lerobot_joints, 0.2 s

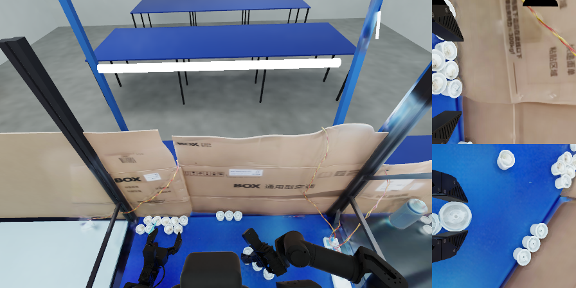R joints -21 -81 34 -154 -115 50 -50, 260 -159 115, 34 28 -90, 64 -77 0, 48. L joints 47 14 9 -142 13 15 -3, 374 227 123, 95 -16 -26, -16 -99 -1, 108. Camera -55 -34 1188, 69 1 -72, -1 -100 -3
{"right_j1.pos": -20.8, "right_j2.pos": -81.0, "right_j3.pos": 34.1, "right_j4.pos": -154.4, "right_j5.pos": -115.0, "right_j6.pos": 49.8, "right_j7.pos": -49.8, "right_grip.pos": 45, "left_j1.pos": 47.0, "left_j2.pos": 14.0, "left_j3.pos": 8.6, "left_j4.pos": -142.5, "left_j5.pos": 13.2, "left_j6.pos": 15.0, "left_j7.pos": -3.5, "left_grip.pos": 100}

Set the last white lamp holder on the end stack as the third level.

{"right_j1.pos": -18.5, "right_j2.pos": -79.5, "right_j3.pos": 32.9, "right_j4.pos": -153.6, "right_j5.pos": -114.3, "right_j6.pos": 50.8, "right_j7.pos": -50.2, "right_grip.pos": 67, "left_j1.pos": 47.0, "left_j2.pos": 14.0, "left_j3.pos": 8.6, "left_j4.pos": -142.5, "left_j5.pos": 13.2, "left_j6.pos": 15.0, "left_j7.pos": -3.5, "left_grip.pos": 100}
